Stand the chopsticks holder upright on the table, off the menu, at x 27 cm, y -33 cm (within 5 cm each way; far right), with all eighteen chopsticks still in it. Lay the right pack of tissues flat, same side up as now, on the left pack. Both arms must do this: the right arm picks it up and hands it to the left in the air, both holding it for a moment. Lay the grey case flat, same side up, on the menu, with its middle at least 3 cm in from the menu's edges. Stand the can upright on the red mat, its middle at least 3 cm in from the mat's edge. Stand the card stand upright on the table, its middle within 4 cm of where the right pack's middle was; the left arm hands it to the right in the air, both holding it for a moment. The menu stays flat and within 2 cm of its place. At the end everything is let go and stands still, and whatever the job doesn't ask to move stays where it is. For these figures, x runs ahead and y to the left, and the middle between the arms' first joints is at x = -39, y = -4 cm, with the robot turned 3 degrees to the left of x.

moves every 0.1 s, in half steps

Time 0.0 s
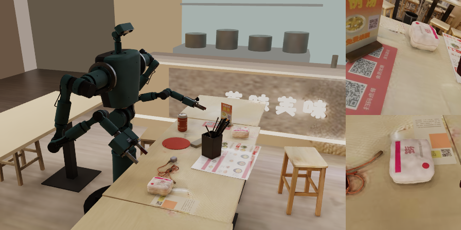C520 R465682601573563472462503407086e355679630 L556686790589534468477471407086e423682828

R510506493504508506488
R522502486507514510488
R541506477510524516494e632532440
R551512471514532522500e668526439
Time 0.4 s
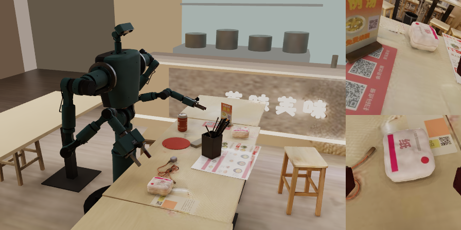C520 R470686598560573468449505414076e374684624 L556686790589533468477471407086e423682828

R559512464515538525500
R566516467519542526500
R560512471517536526500
R554510474517532521500
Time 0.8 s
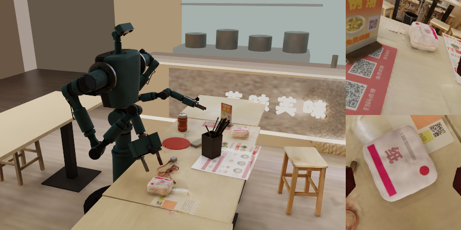C520 R482691591533587465426502433075e408683621 L556686790589533468477471407086e423682828

R538506480511522514500
R526500486507514510500
R514496493503506504500
R508492497
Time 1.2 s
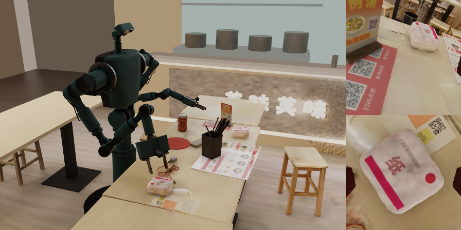C520 R486692589524591466420499440075e419680621 L556686790589533468477471407086e423682828

R504494497
R504494497
R504494497
R501496498
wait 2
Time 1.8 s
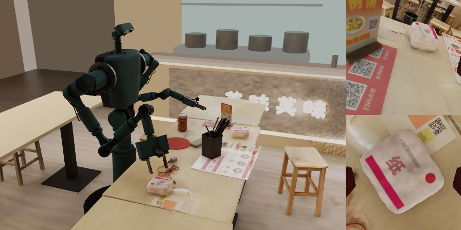C520 R486692589524591466420499440075e419680620 L556686790589533468477471407086e423682828

hold
R511508485
R524518472502502501500
R537532453505502504500
R547540442505500504500
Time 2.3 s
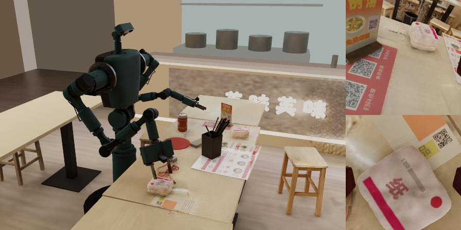C520 R492697582523592468420500441075e421679618 L556686790589533468477471407086e423682828

R540550448505500503500
R531558457
R516556476
R503550495
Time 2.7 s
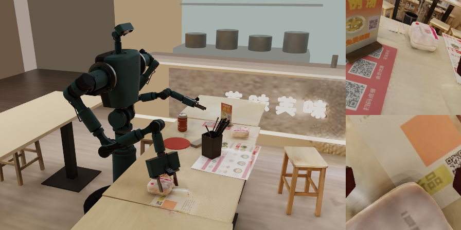C520 R498708575523593470420500440075e421678615 L556686790589533468477471407086e423682828

R499542502
R499536502
R498518499
R498504499
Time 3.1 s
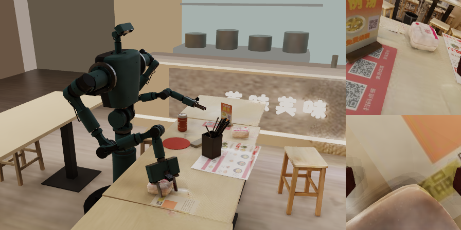C520 R497714575522593470420500440075e418680616 L556686790589533468477471407086e423682828

hold
hold
R493500514
R487500527
R468502531501492503500
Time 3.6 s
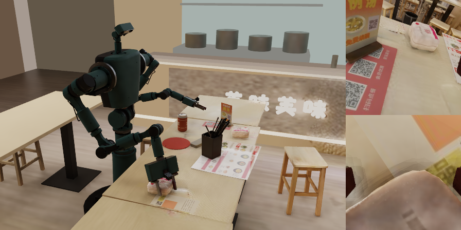C520 R495714578522593470420500440075e415681618 L556686790589533468477471407086e423682828

R450500532499484502500
R436502534500480500500
R427502534500476500500
R422502534500474500500
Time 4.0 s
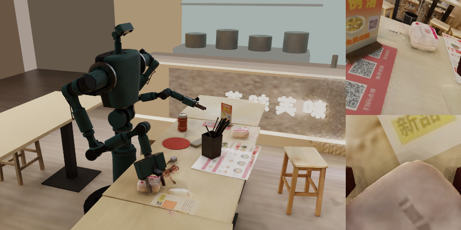C520 R482714586527593474431500428075e401685620 L556686790589533468477471407086e423682828

R421502536502472501500
R422502539502472501500
R422502539500470500500
R424502539499468502500e386480464
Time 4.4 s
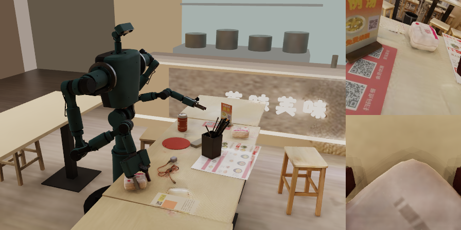C520 R465714594532593481449500414075e381685620 L556686790589533468477471407086e423682828

R424502539499468502500e382468449
R432502532499472502500
R442502530500478500500
R458502520500488500500e434464467
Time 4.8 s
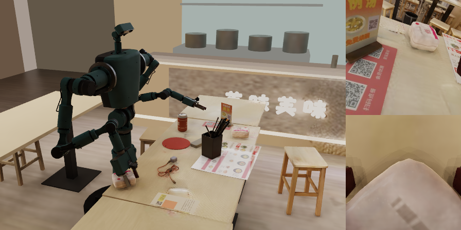C520 R453714601535593487465500406075e362679614 L556686790589533468477471407086e423682828

R467502513e451464455
R472500507
R476500509
R486500507e480484486
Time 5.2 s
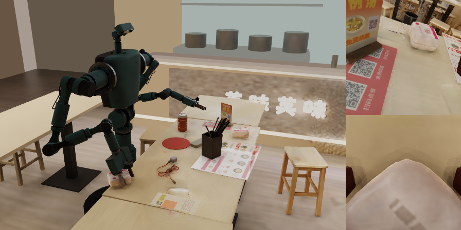C520 R447714603534593488466500406075e354674610 L556686790589533468477471407086e423682828

R495500502e490488484
hold
hold
hold
R510484498
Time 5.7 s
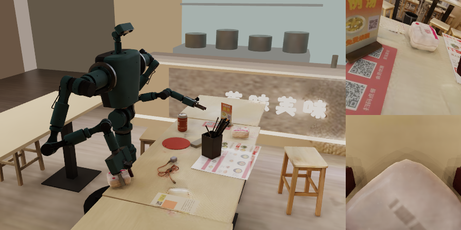C520 R447713602534593487466500406075e355673607 L556686790589533468477471407086e423682828

R519466493
R527434490
R527412489e587506446
R546402506498502495500e622510451
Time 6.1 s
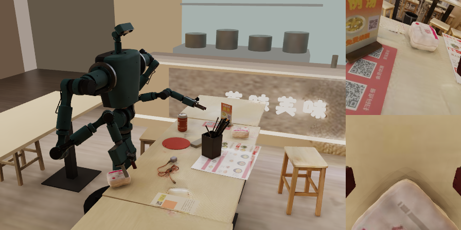C520 R453699601534593487465500406075e370676601 L556686790589533468477471407086e423682828

R561402524496502494500
R577432556496504489475
R587462578493506486475
R588478590493506486488
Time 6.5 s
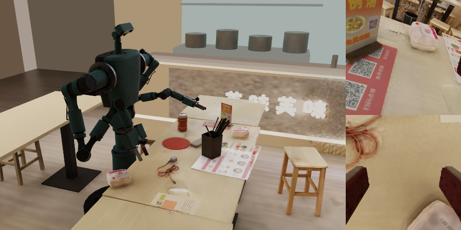C520 R469687614541590482462499408053e399678603 L556686790589533468477471407086e423682828

R587482592493508486500
R585484591491508487500
R585482591491508487500
R587482592493508486500
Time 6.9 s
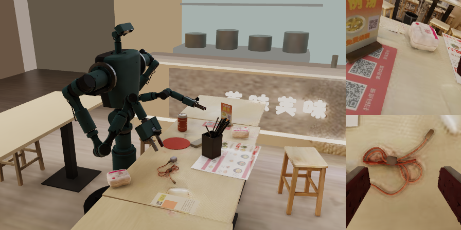C520 R487684633548584474455498411051e418678617 L556686790589533468477471407086e423682828

R587482592493508486500
R585482591493508486500
R585482591493508486500e558478583
R585482593492508485500e553474585
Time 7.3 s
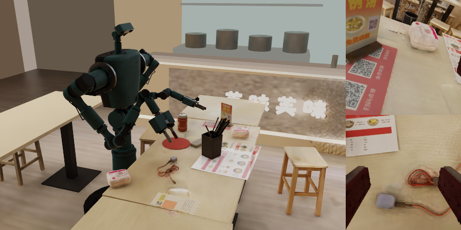C520 R505681652554577466449498414051e433673633 L556686790589533468477471407086e423682828

R585482593493508486500
R587482592493506486500
R585482591493508486500
R575482584493508488500
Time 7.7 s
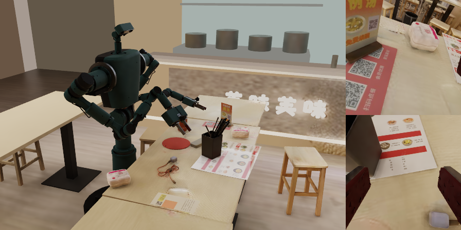C520 R523678671559570459443499418051e443665649 L556686790589533468477471407086e423682828

R570482577492506489500
R550488554495504491500
R531492537498502495500
R515496516
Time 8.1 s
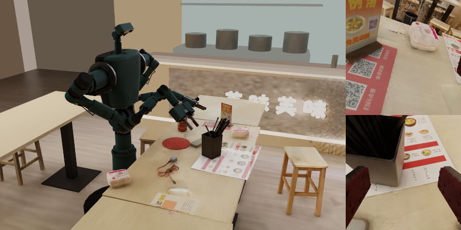C520 R533675681561565455441500419051e448658659 L556686790589533468477471407086e423682828

R504496506
Re494502508
hold
hold
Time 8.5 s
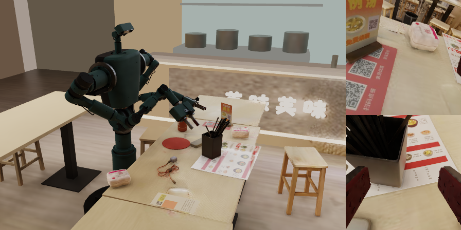C520 R533675681561565455441500419051e447657660 L556686790589533468477471407086e423682828

hold
hold
R519504487500500500481
R537508473500500500481
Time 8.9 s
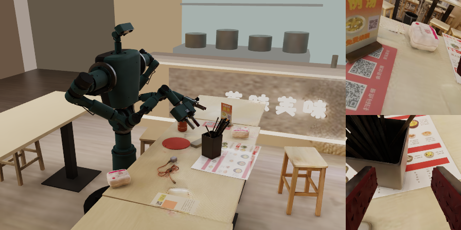C520 R535676680562565455441500419038e448657659 L556686790589533468477471407086e423682828

R557512458500500500492
R570516449
R555534457500498500500
R538552471
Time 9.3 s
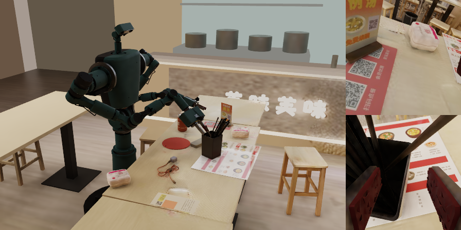C520 R548681671562565456442500419034e451655655 L556686790589533468477471407086e423682828

R521548483
R511534490
R509526495
R506524496
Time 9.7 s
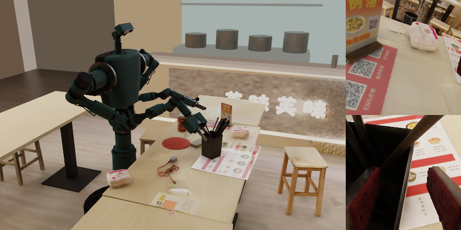C520 R550688669562565456442500418034e451656654 L556686790589533468477471407086e423682828

R504514497498500499467
R501504498498500499467
R500500500500500500481
hold
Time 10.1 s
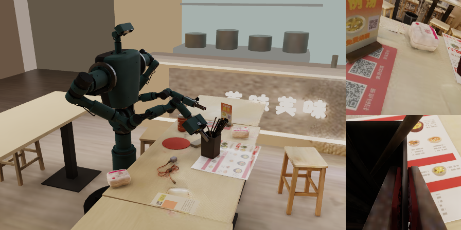C520 R550690669562564455442499419003e450656654 L556686790589533468477471407086e423682828

hold
hold
hold
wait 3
R500478500
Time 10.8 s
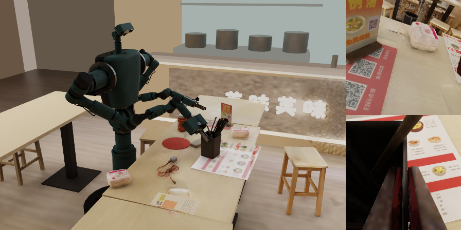C520 R550690669562565455442499419003e450656653 L556686790589533468477471407086e423682828

R500458500
R499458469500498500498
R498462439501496498498
R493482415501496498498
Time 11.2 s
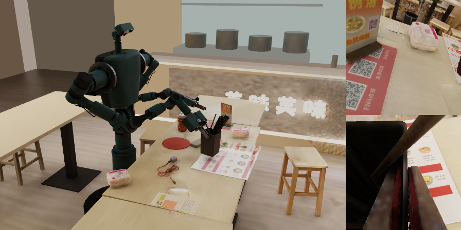C520 R549682660563565457444499417004e451658646 L556686790589533468477471407086e423682828

R492496413500494500498
R493500411500494500498
R495498412501496498498
R493500411501496498498
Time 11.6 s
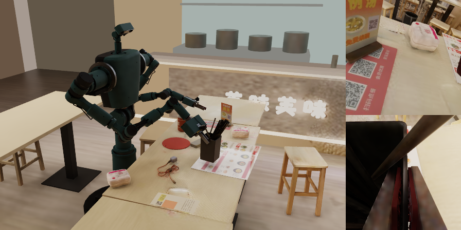C520 R548682642564565460448499414004e446663631 L556686790589533468477471407086e423682828

R493500411500494500498
R493500411500494500498
R494498409501494498498e466516444
R494500409501494498498e465514448
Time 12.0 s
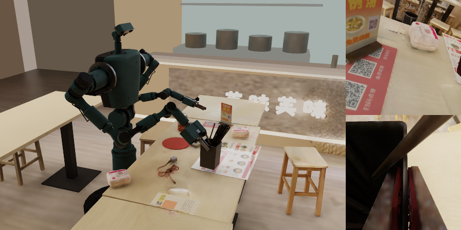C520 R547683624566565464453499412004e440666618 L556686790589533468477471407086e423682828

R493500411501496498498
R493500411500494500498
R493500411500494500498
R493498411501496498498
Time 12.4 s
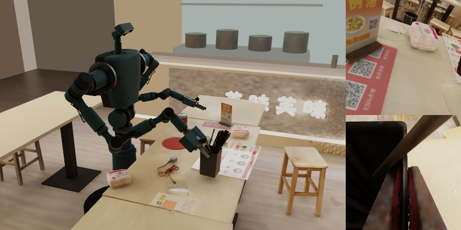C520 R545683605568566467457499410004e433666606 L556686790589533468477471407086e423682828

R493498411501494498498
R492504414500494500498
R493510417502496501498
R496528452
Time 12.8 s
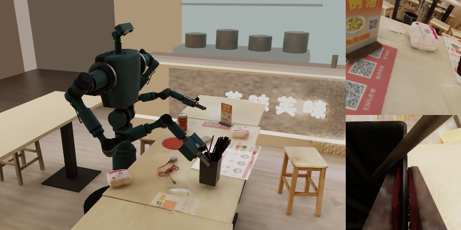C520 R544685588569566470461499408004e427665597 L556686790589533468477471407086e423682828

R499540484
R500536500
R500526500
R501510498
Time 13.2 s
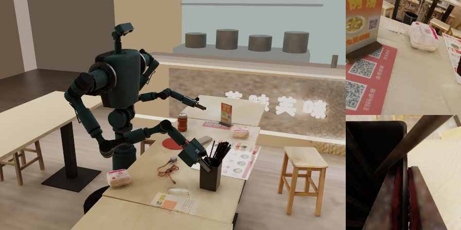C520 R544690587570565471461500408004e425667597 L556686790589533468477471407086e423682828

hold
Re498506508
Re498506508
hold
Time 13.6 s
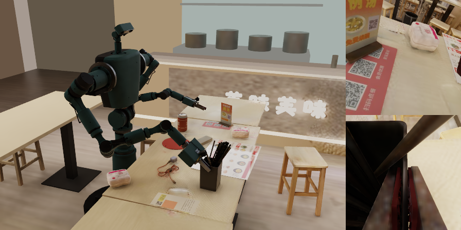C520 R544690587570565471461500408004e425667598 L556686790589533468477471407086e423682828

hold
hold
R500500500498500499522 L495500497503510499500
R500500500500500500522 L488500497505520498500
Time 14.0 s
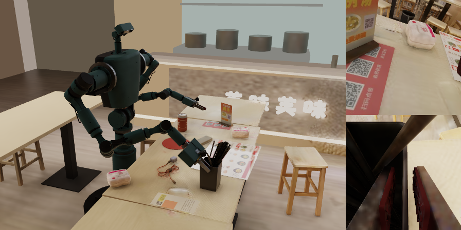C520 R544690587570565470461500408018e425667598 L555686789587533463472471408086e425680836

R500500500500500500512 L478500494508534497500
L472498494509546495500
R494480504 L467498491512556493500
R486458507 L465500490514560493500
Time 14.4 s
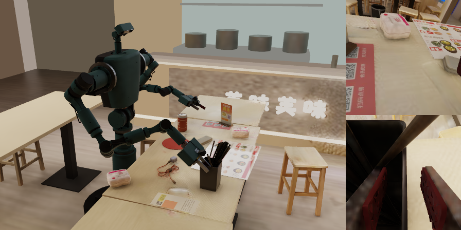C520 R543688588570565470461500408024e425667597 L550685787571533438441479422086e438665872

R479444508 L462502491516560494500
R473440510 L460502490516560494500
R448450522 L460502490516560494500
R420462533 L459502489513560495500
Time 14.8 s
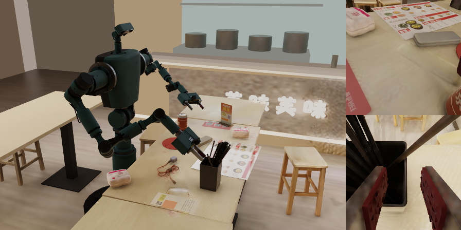C520 R534676592570565470461500408024e423667596 L543684786541538417413490452086e467630897

R408470536 L455504488513560495500
R410470537 L450510485515562496500
R433478526 L450514490516562494500
R457488517 L454508494515562492500
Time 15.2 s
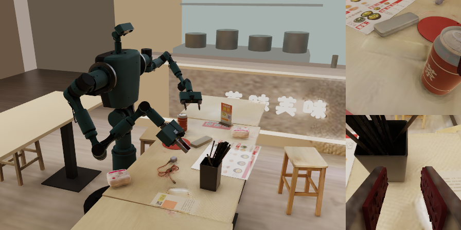C520 R519671599570565471462500408024e416670596 L534685784504546411400496494086e487615895

R479496508 L461502495514560493500
R495498502 L465498495512560493500
Re500506509 L469498495512554493500
Re500506509 L472498494511546494500
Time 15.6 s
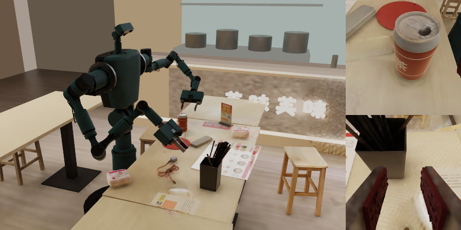C520 R517670600570565471461500408024e415671596 L526685784471554421406500534086e500613888

L480498495506534496500
L488498497504522497500
L494498499503510499500
hold
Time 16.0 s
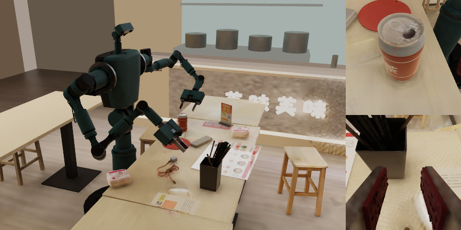C520 R517670600570565471461500408024e415671596 L524684783462557427412500547086e506612884

hold
hold
L493516486
L485532471
L475548455
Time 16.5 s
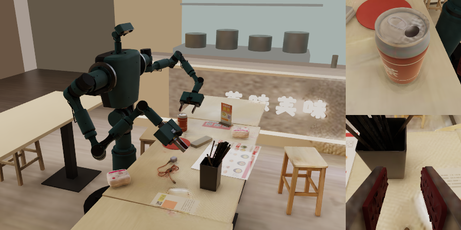C520 R517670600570565471461500408024e415671597 L522689779462557427411501546086e508613882

L470558446
L474546457
L480532471
L487522476
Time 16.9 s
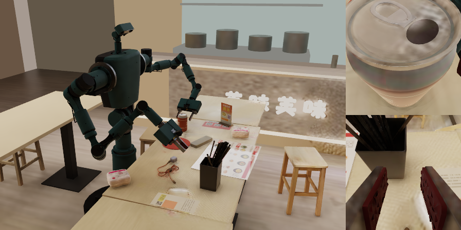C520 R517670600570565471461500408024e415671597 L518698771462557427411500547086e514615876

L486518478
L493510488500500500460
L497502496500500500460
L500500500500500500460
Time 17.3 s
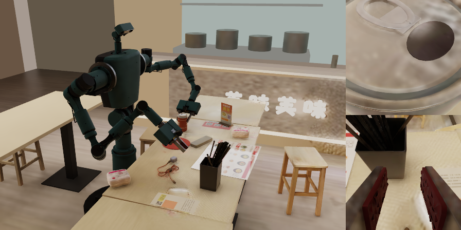C520 R517670600570565471461500408024e415671597 L516700769462557427411500547066e515616875

L500500500500500500460
L500500500500500500460
L500500500500500500460
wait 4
L500478500
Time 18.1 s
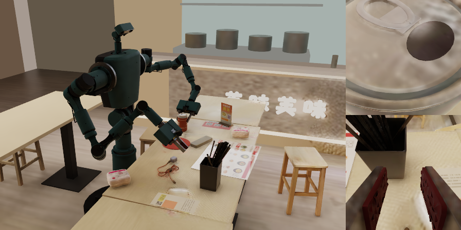C520 R517670600570565471461500408024e415671597 L516699769462557428412500547066e515616875

L500456500
L498440477
L494432457
L485458420
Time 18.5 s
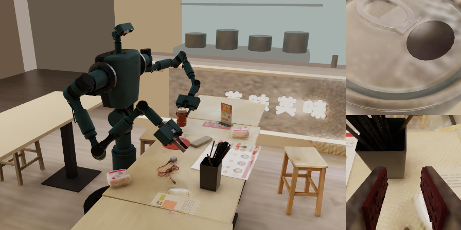C520 R517670600570565471461500408024e415671597 L515688762462557428411500546066e517611873

L479488389
L473502379
L471506378
L471508378
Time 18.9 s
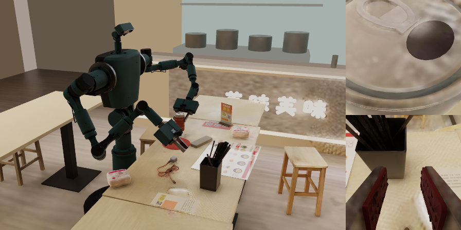C520 R517670600570565471461500408024e415671597 L510688737462558427411500546066e529611854

L471506378
L474514395
L478524415
L485538456
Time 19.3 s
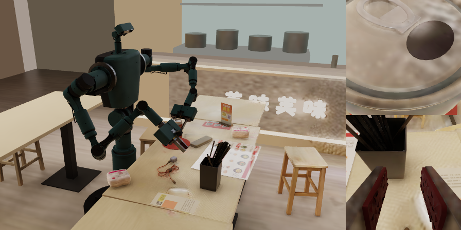C520 R517670600570565471461500408024e415671597 L506692717462558428412500547066e535616835

L493548488
L496538498
L498526499
L497512501
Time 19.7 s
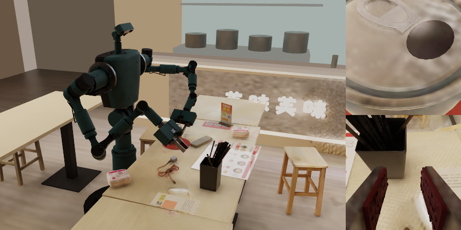C520 R517670600570565471461500408024e415671597 L506698716462557428412500547066e534621833

hold
hold
hold
L503500499500500500521
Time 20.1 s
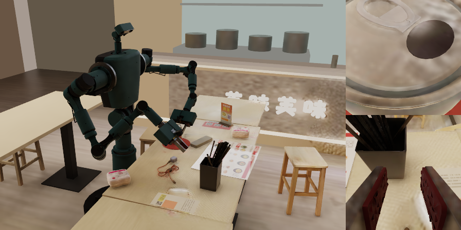C520 R517670600570565471461500408024e415671597 L506698716462557427412500547068e534621833

L500500500500500500521
L500498500500500500516
hold
L505484509
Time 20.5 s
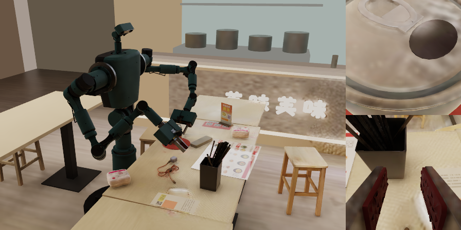C520 R517670600570565471461500408024e415671597 L506698716462557428412500547086e534620834

L508468517
L518446528
L521430536
L545440532504504495500
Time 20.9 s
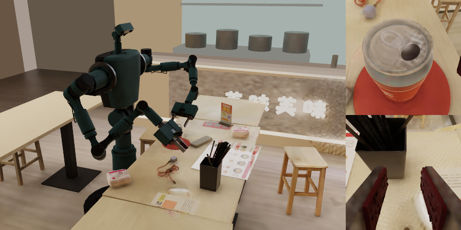C520 R517670600570565471461500408024e415671597 L509687722461558428412499547086e535611838

L564454528508510493500
L591486514515516487500
L607514504519520483500
L610522501521522483500
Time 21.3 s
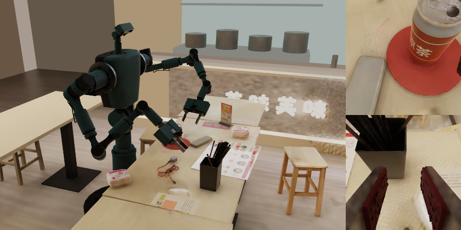C520 R517670600570565471461500408024e415671597 L529686726459569441418501558086e537600829

L608522500523522484500
L594518498519520487500
L580516500517518488500
L555514499511512492500
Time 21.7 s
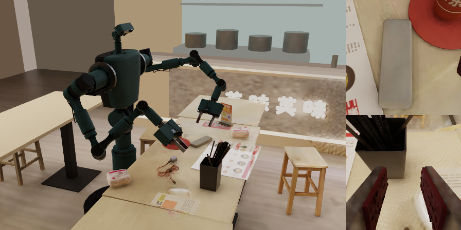C520 R517670600570565471461500408024e415671597 L549690726460580456427501568086e537599810

L534510498507508494500
L515506501504504497500
hold
hold
